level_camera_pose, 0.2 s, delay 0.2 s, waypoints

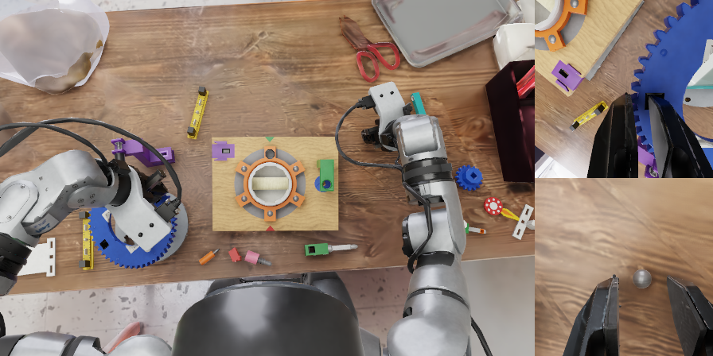R 214 715 274, -14 92 37, 95 2 31, 32. L -170 579 120, 29 95 11, -76 29 -58, 12. Camera 737, 0 97 24, 100 0 0
R554679319486592537595502531032 L458645280529595511424529442012

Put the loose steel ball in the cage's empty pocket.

R554680319486592536594501533034 L458645280529595510425529441000
